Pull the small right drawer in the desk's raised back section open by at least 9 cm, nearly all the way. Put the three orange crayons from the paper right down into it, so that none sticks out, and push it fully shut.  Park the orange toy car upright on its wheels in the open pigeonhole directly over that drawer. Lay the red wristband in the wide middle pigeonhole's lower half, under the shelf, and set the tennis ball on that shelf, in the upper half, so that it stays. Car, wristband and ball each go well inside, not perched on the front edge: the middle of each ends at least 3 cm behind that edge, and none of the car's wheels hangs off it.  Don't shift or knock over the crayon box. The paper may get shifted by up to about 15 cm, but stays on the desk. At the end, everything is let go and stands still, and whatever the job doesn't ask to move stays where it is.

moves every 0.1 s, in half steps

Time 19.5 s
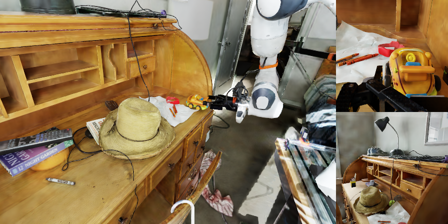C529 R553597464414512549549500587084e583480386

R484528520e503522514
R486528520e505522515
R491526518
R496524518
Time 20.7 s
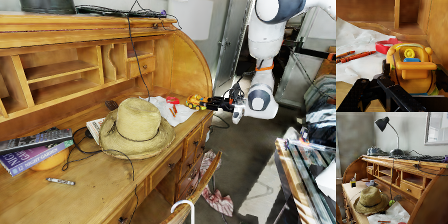C529 R551600467414513549549501587063e584483388

R500500500500500500460
R503500499500500500460
R503500499501500498460
R503500499501500498460
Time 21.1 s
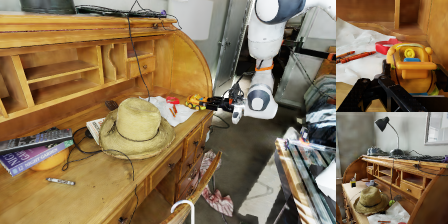C529 R551600467414513549549500587062e584483388

hold
hold
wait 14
R501486498
R501470498
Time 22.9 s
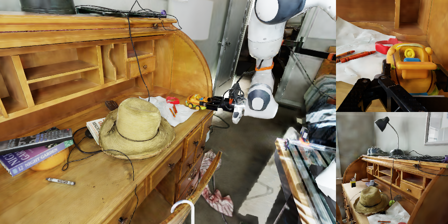C529 R551600467414514549549500587062e583482387

R491436495
R476404491
R443372481
R417354470497498508490
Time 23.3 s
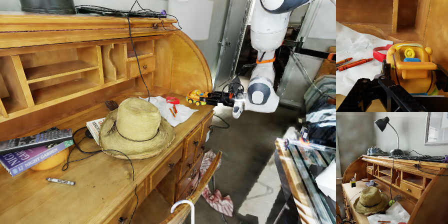C529 R549592468415516550550497586062e584475383

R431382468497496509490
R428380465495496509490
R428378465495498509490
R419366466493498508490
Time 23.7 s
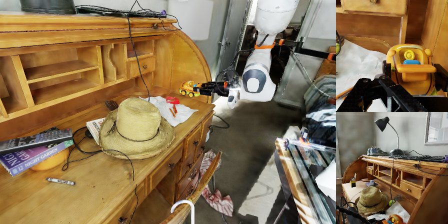C529 R538578465415516549550496587056e586463373

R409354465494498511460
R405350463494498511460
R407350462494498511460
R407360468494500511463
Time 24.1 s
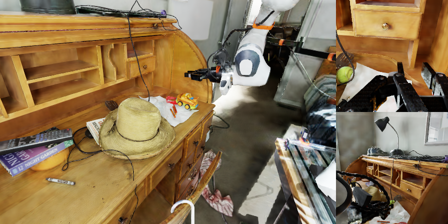C529 R526563461414517548549496587030e590452363

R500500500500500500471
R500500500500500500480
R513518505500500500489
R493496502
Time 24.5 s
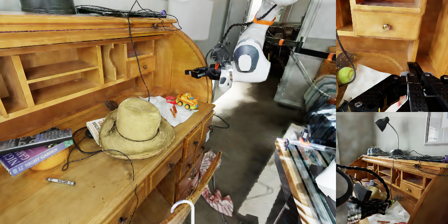C529 R525561460415520550550496587000e592450361

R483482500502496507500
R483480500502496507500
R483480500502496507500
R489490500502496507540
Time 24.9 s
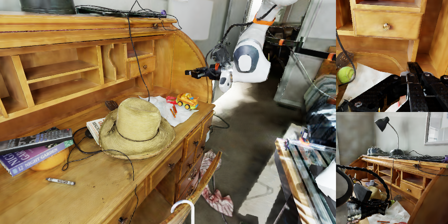C529 R525561460415520550550496587002e592450361

R497498501501498509540
R516524502501500509540
R535550502501502509540
R538554501499502508540
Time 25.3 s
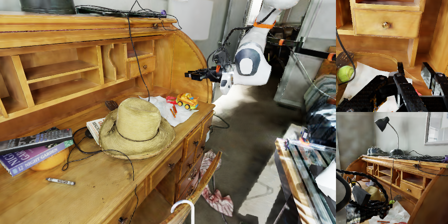C529 R526562460415518549550497587029e591451362

R546564502499504508540
R546566502499504508540
R545564504501504509538
R547570504501504509529
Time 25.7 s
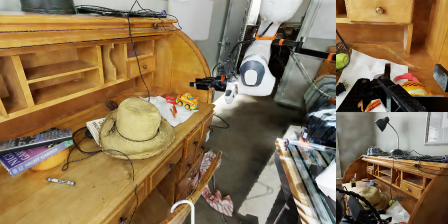C529 R535574460416517551552499585067e587458368

R545572506501504509521
R538570505502504507512
R526552505502502507500
R516544508502502507500e499540542
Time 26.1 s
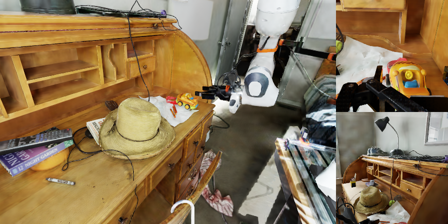C529 R542584460417517553554500584084e584464374

R509536512502500507500e505534540
R507532515502502505500
R505528515
R502526511
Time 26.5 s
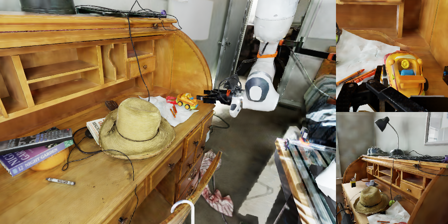C529 R544589461417517554554500584084e584468378

R500522511502500507500
R500520511502500507500
R500520511502500507500e512524530
R500518511502500507500e514522531
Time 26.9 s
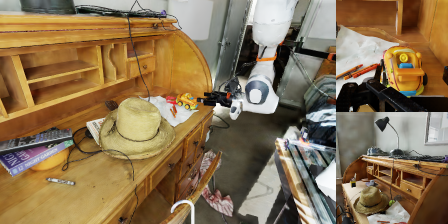C529 R546592461417517554555500584084e584470380

R500514511502500507500
R498508510502500505500
R494504506
R492502504502498505500
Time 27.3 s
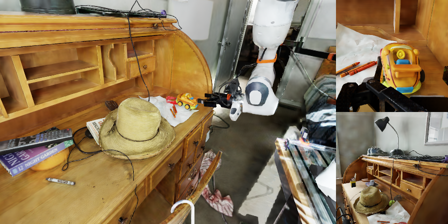C529 R547594462418517555555500583084e585472382

R490500503502498505500
R492500504500498506500
R492500504500498506500
R495502502
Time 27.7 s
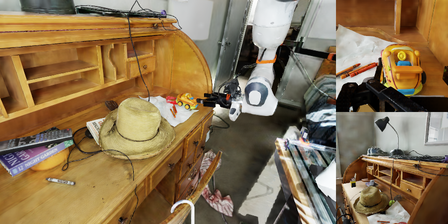C529 R546593462418515554555500583084e585472382

hold
hold
hold
hold
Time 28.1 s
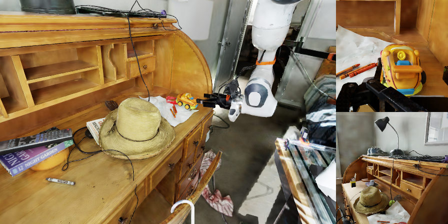C529 R546594463417514554555500584084e586473383

hold
hold
hold
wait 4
R497504501501498504500
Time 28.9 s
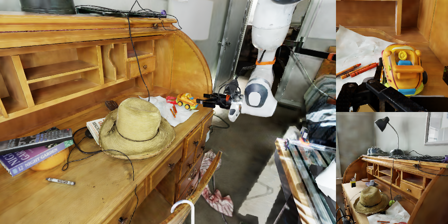C529 R545594462417514554554501584084e586474383

R495510502501494509500
R485526505503488516500
R480540508503484520500
R482542508502488518500
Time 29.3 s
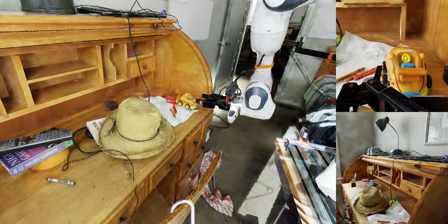C529 R543595462413507549550503587084e586478386

R478540513502492511500
R473530516502496507500e504542525
R469518516501496504500e505528517
R478510513
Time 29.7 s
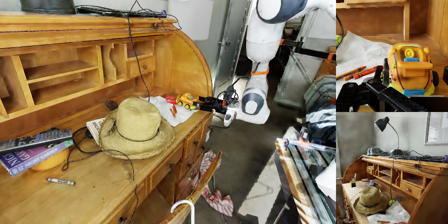C529 R540598464412502547547505588084e586484390

R484510513
R485512512
R483514513
R481516512
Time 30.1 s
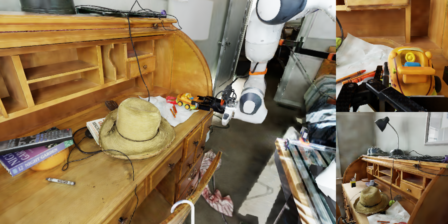C529 R538598465411501546546505589084e586485391

R483518513
R488518510
R492518510e504506506
R497518509e504506506
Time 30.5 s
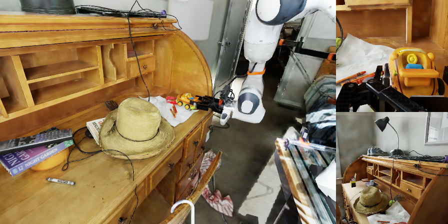C529 R536598466411501546546505589084e586486391

R499516508
R500516506
R499516504
R497512503
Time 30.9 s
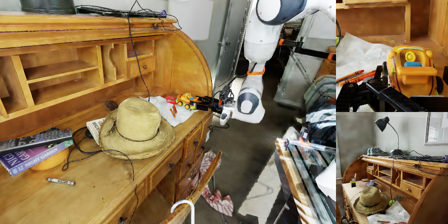C529 R536599466411502546546505588084e586486391

R497508501
R499504502
hold
hold
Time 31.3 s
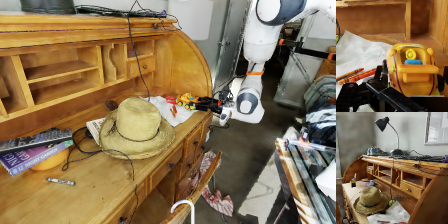C529 R536600466411503546546505588084e586486391

hold
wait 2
R500500500502500501460
R500500500502500501460
R500500500502500501460
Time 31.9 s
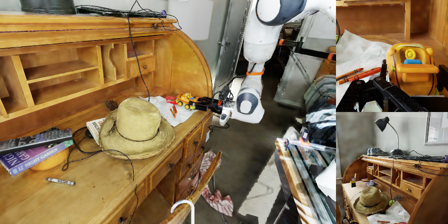C529 R536600467411503546546505588072e586486391

R500500500502500501460
R500498500502500501460
R500498500500500500460
R500498500500500500460
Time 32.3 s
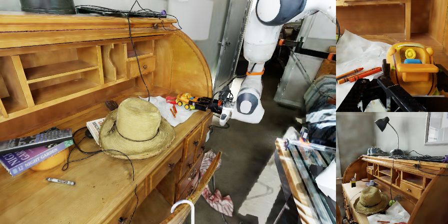C529 R536600467411503546546505588063e586486391

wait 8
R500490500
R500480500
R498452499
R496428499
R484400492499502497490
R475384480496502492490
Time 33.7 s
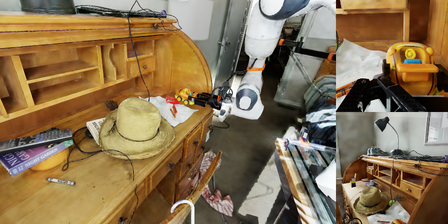C529 R535594468412501547547504588064e587483390

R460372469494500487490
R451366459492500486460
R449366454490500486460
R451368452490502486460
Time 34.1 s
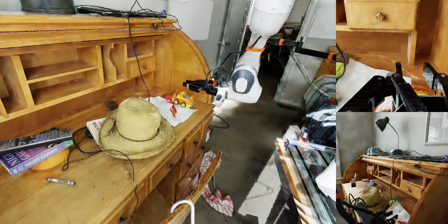C529 R526576467412505547547500588034e588467380

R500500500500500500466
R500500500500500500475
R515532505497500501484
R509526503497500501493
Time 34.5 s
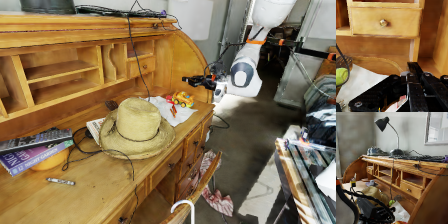C529 R523571466412508547547499588000e589462375

R501508503
R501500504
R501498504
hold
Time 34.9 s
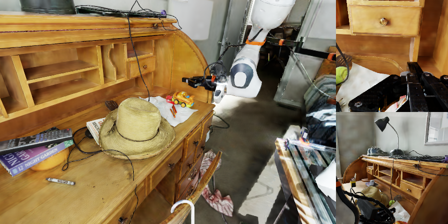C529 R523572466412508547547499588000e589462376

hold
hold
hold
hold
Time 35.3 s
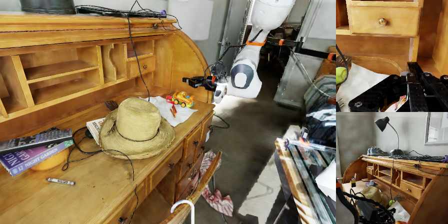C529 R524572466412507547547499588000e589463376

hold
hold
hold
hold
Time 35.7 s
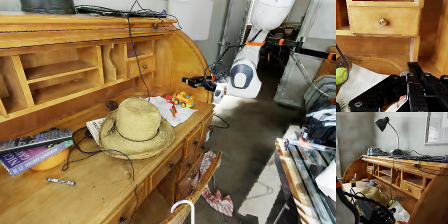C529 R523572466412507546546500589000e588463376

hold
hold
R510508497501500498540
R517514494501502498540
R538532488498502495540
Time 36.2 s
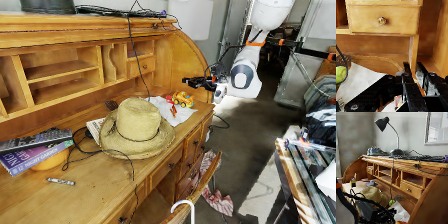C529 R524573467412508547547500588016e588463376

R558548481498502493540
R557542478498502493540
R560550475498502493540
R558552476500500494540
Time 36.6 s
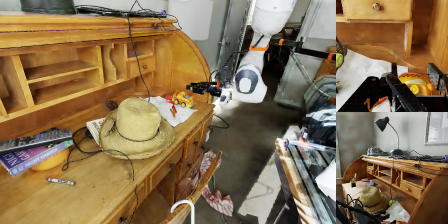C529 R532580466414512549549501587050e588466378

R558552476500498494538
R544538480502498494530
R534536483503496497521
R523532485503494497513
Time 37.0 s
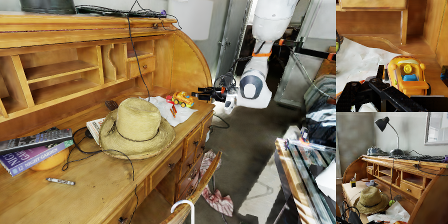C529 R538587465415514550551502586082e587469381

R520532486505494498500
R517530489505494498500
R513528494505494498500
R510524495505494498500
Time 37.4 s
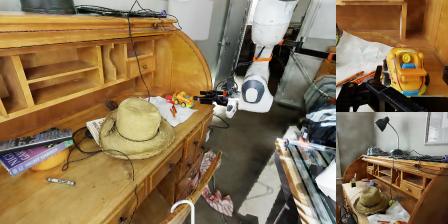C529 R541591464415514550551502586084e587472383

R508520496505494498500
R508520496505494498500
R508518496505494498500
R508516496505496498500
